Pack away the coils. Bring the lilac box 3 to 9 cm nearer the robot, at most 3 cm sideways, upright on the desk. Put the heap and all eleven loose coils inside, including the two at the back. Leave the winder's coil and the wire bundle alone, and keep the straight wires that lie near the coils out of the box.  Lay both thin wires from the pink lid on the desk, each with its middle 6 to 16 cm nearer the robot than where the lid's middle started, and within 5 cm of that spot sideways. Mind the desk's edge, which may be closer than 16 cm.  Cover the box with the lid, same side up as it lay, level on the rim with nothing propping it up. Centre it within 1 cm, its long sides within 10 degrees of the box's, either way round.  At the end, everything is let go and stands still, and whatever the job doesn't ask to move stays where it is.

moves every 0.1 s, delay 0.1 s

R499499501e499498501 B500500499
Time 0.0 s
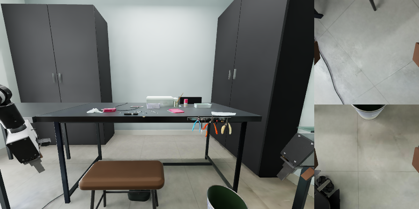C509 R610575329499595531600501501075e686535292 L380578349497596528574521436074e312532293 E500510

R497496502499500499500e495493503
R495491504497500498500e490486505
R492487507496500497500e485479506
R490483510495501496500e479472506
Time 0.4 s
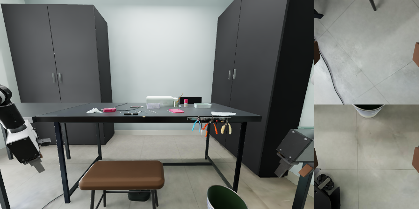C509 R608571331501596527600499500075e682530293 L380578349497596528574521436074e312532293 E500510

R490478511495502495500e474466505
R490473513496504494500e470461502
R490470515497506493500e465456498
R492465516498507492500e460452492
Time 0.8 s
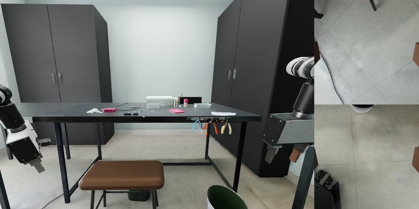C509 R604560337511597520599490494075e669514293 L380578349497596528574521436074e312532293 E500510

R494459516499509492500e456450485
R495452515502512491500e452450479
R498445513506513491500e449452472
R500439510508514493500e449455465
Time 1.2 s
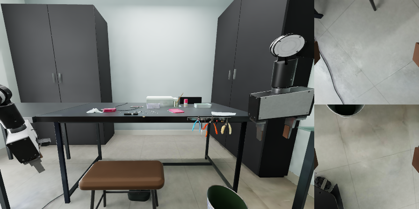C509 R602540343526595519595479477075e649493285 L380578349496596528574521436074e312532293 E500510

R501432505511515493500e446459459
R502426498514516493500e445464454
R501422490517515495500e447471451
R499420482519513495500e449478450
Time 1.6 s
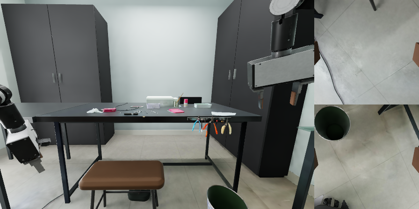C509 R603508343540587530584478451075e627478267 L380578349496596528574521436074e312532293 E500510

R498422474519512496500e452484452
R495427468519511497500e455490454
R494433464519509496500e459495458
R493443464517507497500e466499463
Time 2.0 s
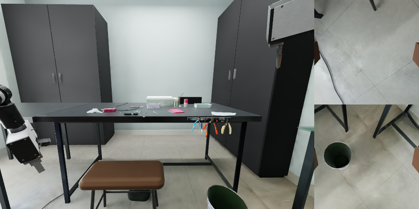C509 R602476330551573545573491433075e608472248 L380578349497596528574521436074e312532293 E500510

R492455468513505498500e471501472
R493468475510504498500e479502480
R496482485506502498500e488501488
R499494494e496501495
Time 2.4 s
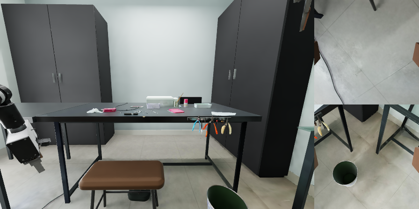C509 R599461320555564553569500428075e599472238 L380578349497596528574521436074e312532293 E500510

hold
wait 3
B505501504
B510503509
B514504513
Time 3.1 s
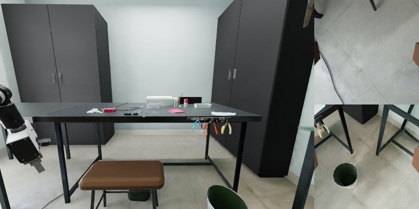C509 R599461320555564553569500428075e598472238 L380578349497596528574521436074e311532293 E500510

B518506514
B519507516
B520507517
B520507517
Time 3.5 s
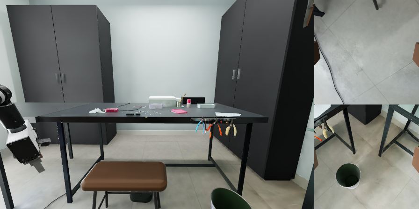C509 R598460321555564554570500428075e597471239 L379577349496596528574521437074e311531293 E500510

B520507517
B519507517
B519508517
B519508517
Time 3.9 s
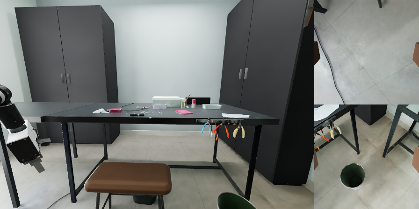C509 R598460320555564553570500428075e598471238 L379577349496596528574521436074e311531293 E500510

B520508517
B520507518
B520507518
B520507517
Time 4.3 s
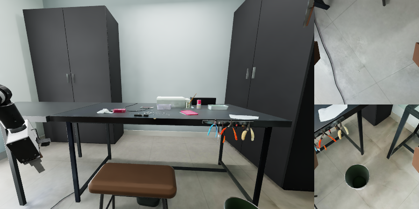C509 R602461320555564553570500428075e601472238 L383578349496596528574521436074e314533293 E500510

B519507517
B519507517
B519507517
B520507518
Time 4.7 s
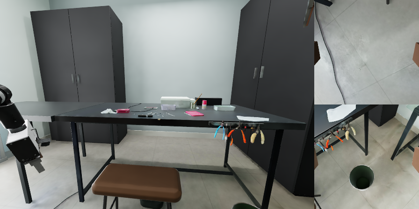C510 R604461317555564554570500428075e604473235 L385578346496596528574521436074e317533289 E500510

B520508518
B520508518
B520508518
B520507517
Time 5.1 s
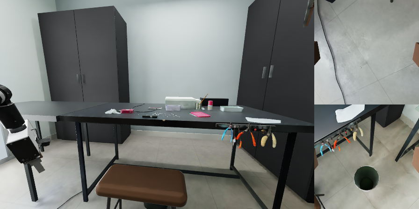C509 R599462320555564553570500428075e599473238 L380579349496596528574521436074e312533293 E500510

B520507517
B520507517
B520507517
B520507517
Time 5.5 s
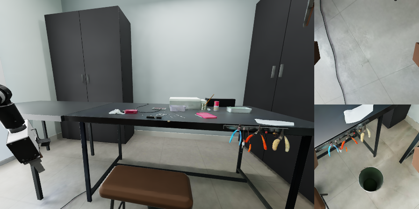C510 R601462318554564554571500430075e602473235 L381579342496596528575521438074e314534285 E500510

B520507517
B519507517
B519507517
B519507518
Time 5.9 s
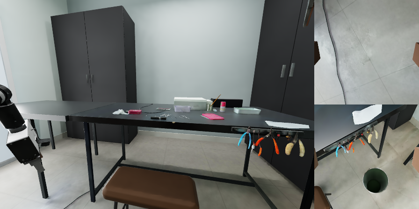C509 R605457321555564554570500429075e604468239 L385574349496596528574521437074e317528293 E500510

B520507518
B520507518
B520507517
B520507517
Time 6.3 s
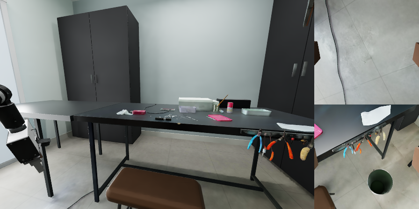C509 R598461319555564554570500429075e597473236 L379579346496596528574521437074e311533289 E500510

B520507517
B520507517
B520507517
B520507518
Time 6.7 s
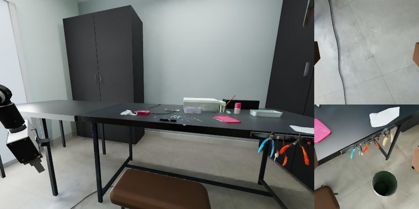C509 R599461319555564554570500429075e598472237 L379578347496596528574521437074e312533290 E500510

B520507518
B520507517
B520507517
B520507517
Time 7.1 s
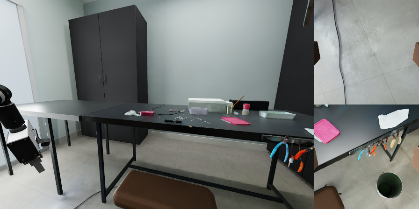C510 R602463319555564553569500428075e601475236 L383580349496596528574521436074e315535293 E500510

B520507517
B520507518
B520507518
B520507518
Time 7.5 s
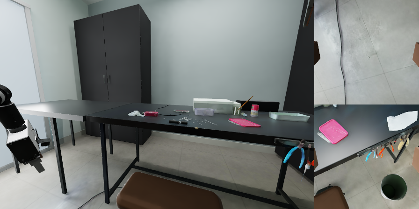C509 R600460322555564554570500429075e600471239 L381577349496596528574521437074e313531293 E500510

B520507517
B520507517
B520507517
B520507517
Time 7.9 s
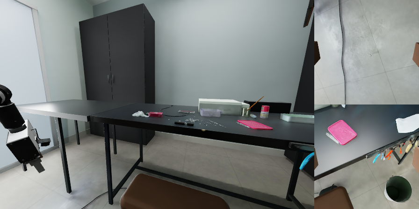C509 R600457320555564554570500429075e600469237 L381575347496596528574521437074e313529291 E500510

B520507518
B520507518
B520507518
B520506517
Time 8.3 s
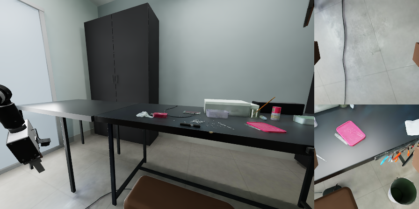C509 R599461323555564554570500428075e598472241 L380578351496596528574521437074e312532295 E500510

B520506517
B520506517
B520507517
B520507517
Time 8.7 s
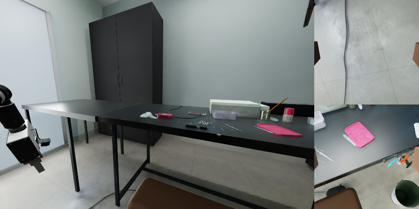C509 R601460319555564554570500429075e601471237 L382577347496596528574521437074e314531290 E500510

B520507518
B520507517
B520507518
B520507518
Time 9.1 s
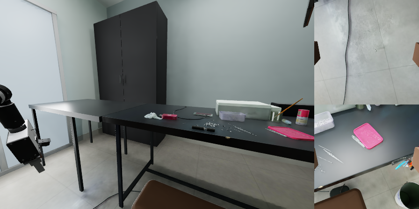C510 R601461319554564554571500429075e601472237 L381578345496596528575521437074e314532288 E500510

B520507518
B520506518
B520506517
B520506517
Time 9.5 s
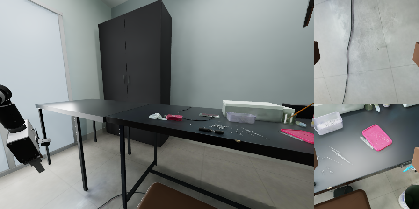C509 R596460321555564553569500428075e595471239 L377577351496596528574521436074e309532295 E500510

B520506517
B520507517
B520507518
B520507518
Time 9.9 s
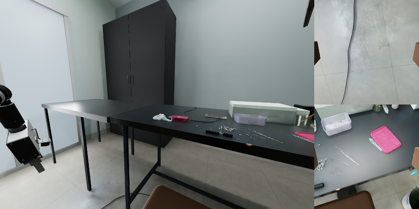C509 R596465322555564553570500428075e596476239 L377582350496596528574521436074e309536294 E500510

B520507517
B520506517
B520506517
B520506517
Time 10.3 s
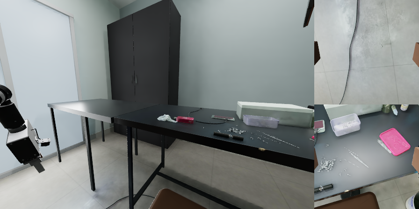C509 R601461321555564554570500429075e601472238 L382578348496596528574521437074e314532292 E500510

B520506517
B520507518
B520507518
B520507518
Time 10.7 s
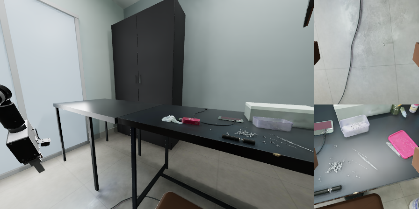C509 R600462320555564553570500428075e600473237 L381579348496596528574521436074e313533292 E500510

B520506517
B520506517
B520506517
B520506517
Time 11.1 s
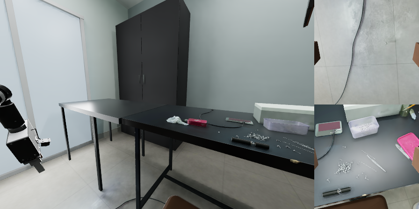C510 R602459321555564554570500428075e602470238 L383576349496596528574521436074e315530293 E500510

B521506517
B521506517
B521506518
B520507518
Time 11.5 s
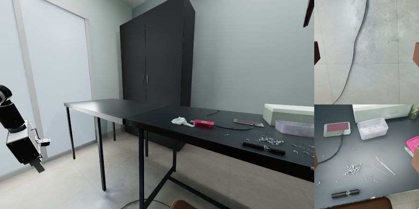C509 R600460321555564554570500429075e600471238 L381577348496596528575521437074e313531292 E500510

B515505513
B510504509
B506502505
hold
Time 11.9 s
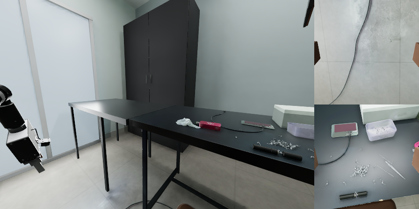C509 R602461318555564553570500428075e601472236 L383578347496596528574521436074e314532291 E500510

hold
hold
hold
E219538
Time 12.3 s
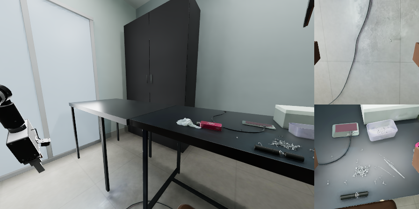C509 R602461318555564553569500428075e601472235 L383578347496596528574521436074e314532291 E491512

E219538
E264514
E334501
E407500
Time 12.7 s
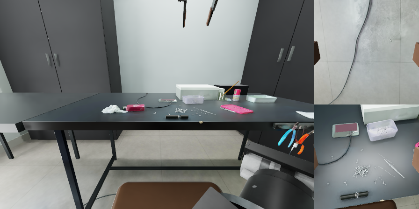C517 R533456362512564576599500485075e582468295 L341574253480596520598521494074e320528167 E458517

E473500
hold
hold
R497504507498500499500e497499507
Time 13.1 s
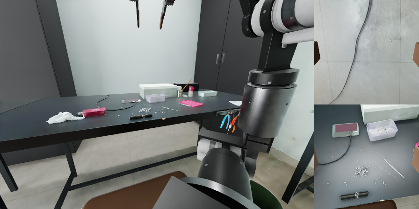C517 R494459366487564576599500517075e560470322 L346576202475596513594521525074e354530114 E444517

R489514526492497497500e490498525
R480528550486494493500e483499549
R474544572480492491500e475503569
R472562585475491490500e471511583
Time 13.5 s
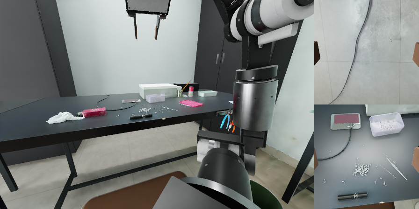C517 R486470386488579560596495526075e554472340 L346576202475596513594521525074e354530114 E444517

R476578592473492490500e469522591
R483589592473493491500e472533592
R492595584474495492500e476541585
R500596574476497493500e482546575
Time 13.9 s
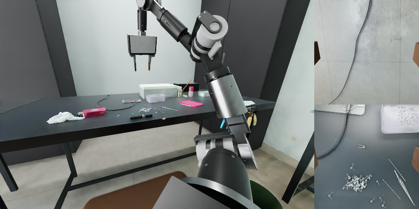C517 R478507425495597523592495539075e543483375 L346576202475596513594521525074e354530114 E444517

R507586560480498495500e488544561
R510566542485499497500e495535543
R508541525491500498500e497523525
R503515509497500499500e499509509
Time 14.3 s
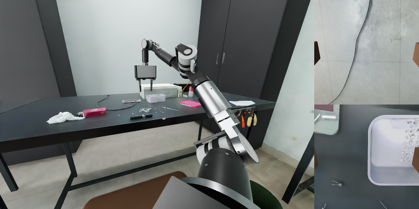C517 R482535444500600501591500541075e539496395 L346576202475596513594521525074e354530114 E444517

R501503501
hold
hold
hold
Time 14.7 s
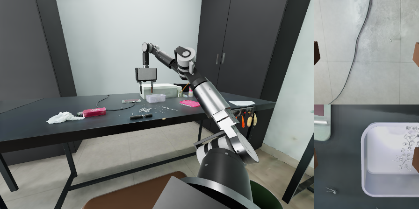C517 R482536444500600500591500541075e540498397 L346576202475596513594521525074e354530114 E444517

hold
R500506499500501500472
R500512497500501500472
R500510497500500500489
R500510499500500500470
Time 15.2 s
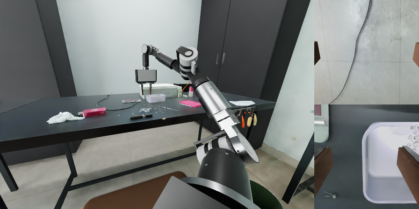C517 R482539443500600500591500541049e543498398 L346576202475596513594521525074e354530114 E444517

R500513500500500500471
R501514500500500500489
R501507499500500500477
R500501499500500500478
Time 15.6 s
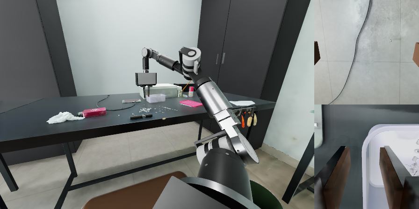C517 R482544443500600501591499541003e546498399 L346576202475596513594521525074e354530114 E444517

hold
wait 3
R500498500
R500496500
R502498494
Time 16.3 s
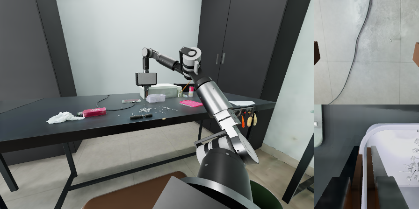C517 R482543443500600501592500540003e547498398 L346576202475596513594521525074e354530114 E444517

R504500489
R505499487
R505499487
R503500491
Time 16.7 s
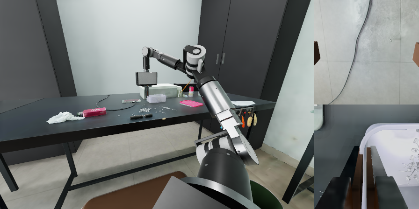C517 R483543438500600501591499541002e550496397 L346576202475596513594521525074e354530114 E444517

R503500491
R504500488
R504500487
R504500488
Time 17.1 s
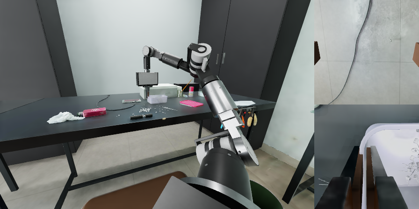C517 R485543433500600501591499541002e554494396 L346576202475596513594521525074e354530114 E444517

R504500491
R502502496
R500503499
R500502500500500500525
